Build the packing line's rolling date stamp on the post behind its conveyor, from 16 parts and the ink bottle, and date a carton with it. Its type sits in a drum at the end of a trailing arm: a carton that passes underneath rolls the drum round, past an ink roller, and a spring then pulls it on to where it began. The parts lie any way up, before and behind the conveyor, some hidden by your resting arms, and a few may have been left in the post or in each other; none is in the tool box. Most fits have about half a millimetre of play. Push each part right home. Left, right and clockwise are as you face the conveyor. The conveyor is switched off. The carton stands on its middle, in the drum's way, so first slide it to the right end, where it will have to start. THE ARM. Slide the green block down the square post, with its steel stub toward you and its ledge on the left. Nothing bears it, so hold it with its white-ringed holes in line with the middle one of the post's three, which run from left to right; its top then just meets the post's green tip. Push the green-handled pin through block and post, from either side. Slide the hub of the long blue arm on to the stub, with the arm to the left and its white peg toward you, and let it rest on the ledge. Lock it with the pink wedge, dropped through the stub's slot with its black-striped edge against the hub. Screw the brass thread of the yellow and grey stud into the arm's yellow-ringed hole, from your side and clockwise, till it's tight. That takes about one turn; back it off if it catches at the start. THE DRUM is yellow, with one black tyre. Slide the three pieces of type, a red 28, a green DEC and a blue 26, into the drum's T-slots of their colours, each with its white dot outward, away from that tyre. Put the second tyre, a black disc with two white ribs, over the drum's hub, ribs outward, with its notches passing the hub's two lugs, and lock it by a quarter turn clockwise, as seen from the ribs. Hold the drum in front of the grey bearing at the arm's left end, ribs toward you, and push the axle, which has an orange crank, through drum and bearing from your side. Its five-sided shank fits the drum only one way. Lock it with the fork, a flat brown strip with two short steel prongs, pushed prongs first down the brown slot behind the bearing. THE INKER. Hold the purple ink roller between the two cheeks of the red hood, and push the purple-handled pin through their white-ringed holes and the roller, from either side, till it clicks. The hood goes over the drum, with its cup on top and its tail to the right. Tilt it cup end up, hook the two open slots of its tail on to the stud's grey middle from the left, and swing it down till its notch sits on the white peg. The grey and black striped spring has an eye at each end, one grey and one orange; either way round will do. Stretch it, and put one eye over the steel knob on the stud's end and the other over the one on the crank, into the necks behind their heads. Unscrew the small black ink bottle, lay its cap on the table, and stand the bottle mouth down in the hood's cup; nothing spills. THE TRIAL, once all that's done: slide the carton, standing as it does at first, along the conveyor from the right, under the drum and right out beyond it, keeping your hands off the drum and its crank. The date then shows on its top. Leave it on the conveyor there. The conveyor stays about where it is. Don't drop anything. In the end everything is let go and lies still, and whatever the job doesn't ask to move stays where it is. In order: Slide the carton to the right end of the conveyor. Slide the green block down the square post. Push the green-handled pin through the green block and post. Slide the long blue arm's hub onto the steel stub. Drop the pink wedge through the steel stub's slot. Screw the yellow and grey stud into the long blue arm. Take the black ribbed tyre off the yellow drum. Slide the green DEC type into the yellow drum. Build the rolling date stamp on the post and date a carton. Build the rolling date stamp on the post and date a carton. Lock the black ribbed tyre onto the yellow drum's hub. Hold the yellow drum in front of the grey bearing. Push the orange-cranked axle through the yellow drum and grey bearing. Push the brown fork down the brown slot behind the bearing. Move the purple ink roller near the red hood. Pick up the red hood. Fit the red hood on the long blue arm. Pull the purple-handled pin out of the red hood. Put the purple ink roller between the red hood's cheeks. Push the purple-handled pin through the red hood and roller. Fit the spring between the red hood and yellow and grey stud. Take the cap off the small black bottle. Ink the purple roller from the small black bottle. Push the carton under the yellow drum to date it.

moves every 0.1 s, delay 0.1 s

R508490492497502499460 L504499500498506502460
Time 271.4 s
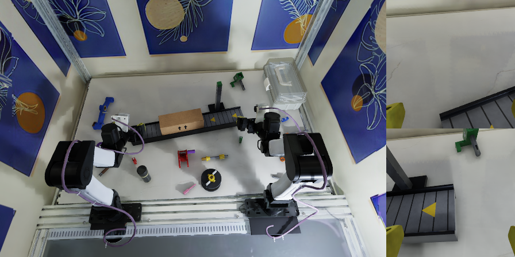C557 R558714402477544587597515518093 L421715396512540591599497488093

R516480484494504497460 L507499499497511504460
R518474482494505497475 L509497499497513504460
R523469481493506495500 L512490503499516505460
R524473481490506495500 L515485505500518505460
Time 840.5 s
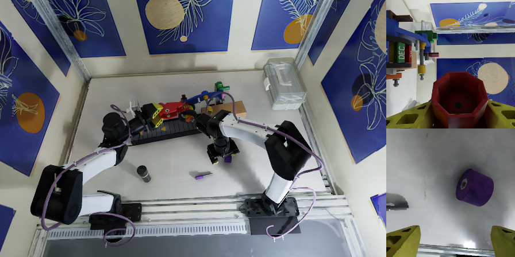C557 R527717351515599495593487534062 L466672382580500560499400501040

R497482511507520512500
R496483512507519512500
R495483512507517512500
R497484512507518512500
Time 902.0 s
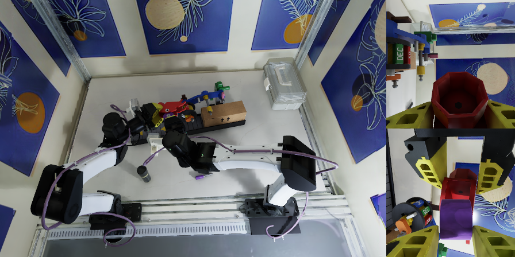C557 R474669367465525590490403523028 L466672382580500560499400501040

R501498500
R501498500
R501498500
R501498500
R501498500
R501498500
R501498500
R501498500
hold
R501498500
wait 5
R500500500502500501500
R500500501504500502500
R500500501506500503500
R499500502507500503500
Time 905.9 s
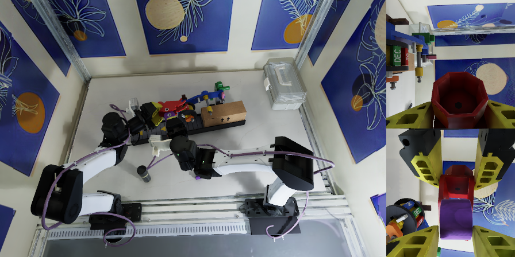C557 R474669368465512593494401511028 L466671383579499561499400499040

L501503499
L501503498
L501502497496501499490
L502501495492501498490
L503501492490501497490
L504500490490501497490
L505500492492501498490
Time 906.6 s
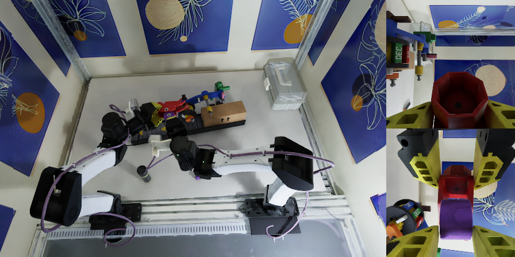C557 R474669368465511593495401510028 L466671382579500561497400504040

L505501491493501498490
R500503500 L505501490494501498490
R500503500 L505501490495501499490
R500503500 L504501492496501499490
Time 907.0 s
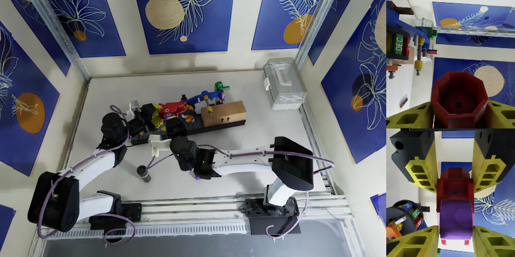C557 R474668368465511593496401510028 L467671380580502560495400509040

R500503500 L502502495
R500503500 L501502497
R500503500 L501502497
R500503500 L501502497
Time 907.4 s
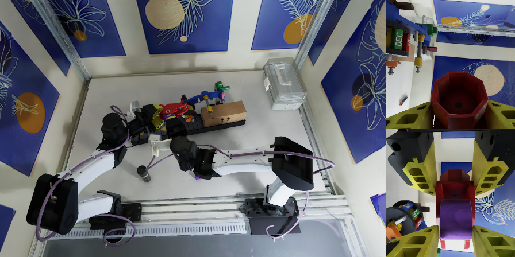C557 R474668368465511593496401510028 L467671379580502560495401510040

R500503500 L501502497
R500503500 L501502497
R500503500 L500502499
R500502500
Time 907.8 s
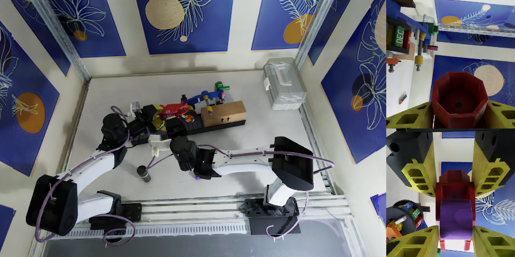C557 R474669368465511593496401510028 L467671379580503560495401512040

hold
hold
hold
hold
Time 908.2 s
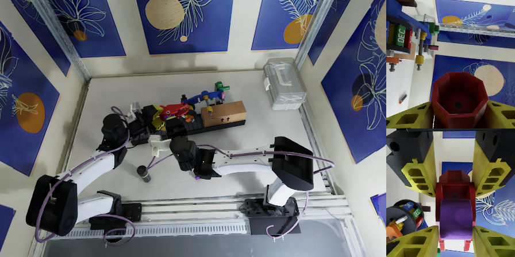C557 R474669368465511593495401510028 L467671378580503560495401512040

hold
L500498497
L501497495501499500490
L502497494
L501497496
L500497499
L499497501
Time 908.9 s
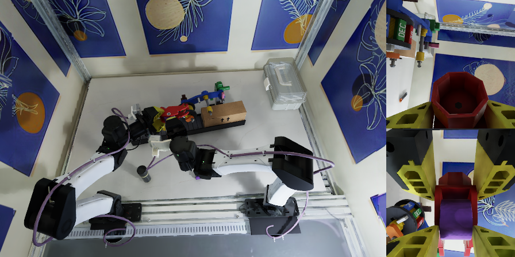C557 R474669368465512593495401510028 L468671377580503560495401512040

L499497501
L499497501
L499497501
L499497501
L499497501
L499497501
L499497501
L499497501
L499497501
L499497501
L499497500
L499497500
L500498500
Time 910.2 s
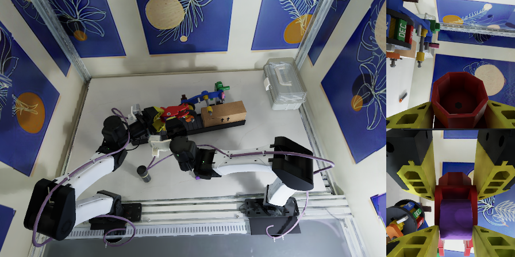C557 R474669368465512593495401510028 L468671376580503560495401513040

L500498501
L500498501
L500498500
hold
hold
L500498500
L500498500
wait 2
R500500500500500500522
R500500500500500500522
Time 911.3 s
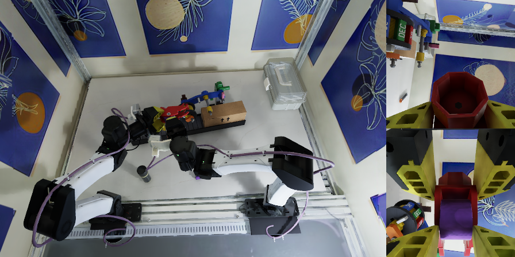C557 R474669368465511593495401510032 L468671376580503560495401512040

R501501500500500499514 L500498501
R501504500 L500496501
R501505500499500497500 L500496501
R501505499499500497500 L500496501
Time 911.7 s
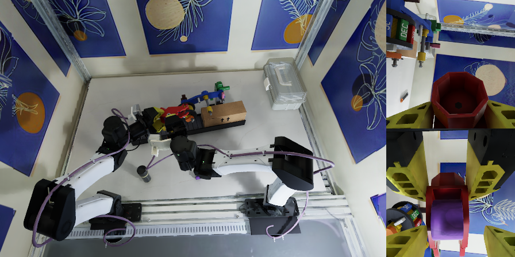C557 R474668368464510593497401510049 L468672376580504560495401513040

R503504492499500497500 L500496501
R506503486499500497500 L500496501
R507503486499500497500 L500496501
R508502483 L500496501
R511504485499500497500 L500496501
R511507486499501496500 L500496501
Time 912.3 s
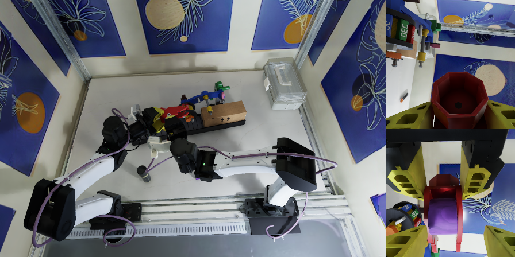C557 R474666365463509593499400510049 L468672376580504560495401513040

R511511487499501495500 L500496501
R511512487499501495500 L500496501
R511513487499501494500 L500497501
R511511487499501495500 L500497501
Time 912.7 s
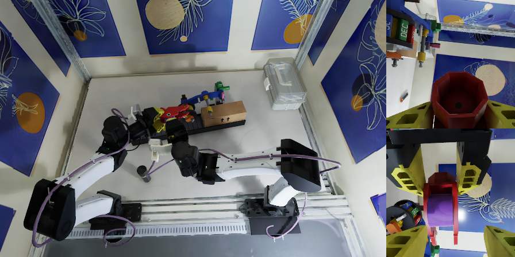C557 R475665362463509593499400509049 L468672376580504560495401513040

R510510490499501495500 L500497501
R509511493499501495500 L500497501
R509513496499501495500 L500497501
R508513496499501495500 L500497501
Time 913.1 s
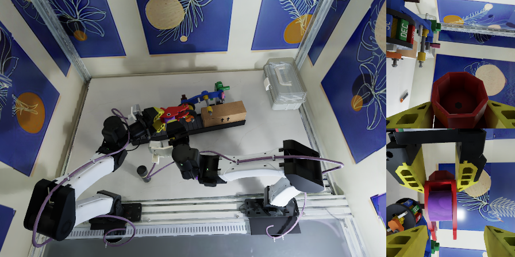C557 R475665360464509593499400509049 L468672376580504560495401513040

R508513496499500495500 L500497501
R507512496499500495500 L500497501
R506510497499500496500 L500498501
R503506498
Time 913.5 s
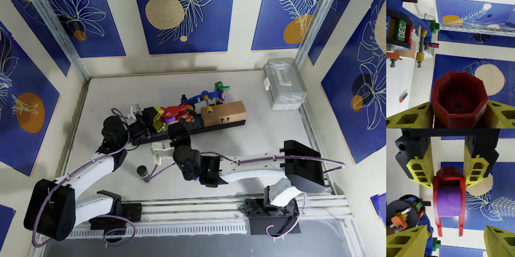C557 R477667359464511593496401510049 L468671376580503560495401512040

R502503499
hold
hold
hold
